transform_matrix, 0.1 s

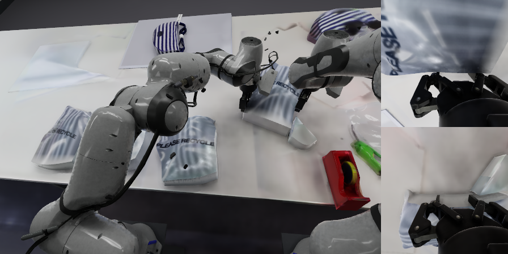R 600 -343 46, -2 1 -100, -88 48 3, 88. L 626 -114 14, -5 -4 -100, -93 37 3, 88. Camera -6 -7 838, 51 16 -84, 9 -99 -13
right matrix: -0.482 -0.876 -0.023 0.600 -0.876 0.482 0.011 -0.343 0.001 0.026 -1.000 0.046; gripper: 0.088
left matrix: -0.365 -0.930 -0.046 0.626 -0.929 0.367 -0.042 -0.114 0.055 0.027 -0.998 0.014; gripper: 0.088

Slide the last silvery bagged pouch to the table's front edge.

right matrix: -0.420 -0.908 0.000 0.562 -0.908 0.420 0.000 -0.308 0.000 0.000 -1.000 0.048
left matrix: -0.293 -0.956 -0.007 0.567 -0.956 0.293 0.002 -0.098 0.000 0.008 -1.000 0.016; gripper: 0.087
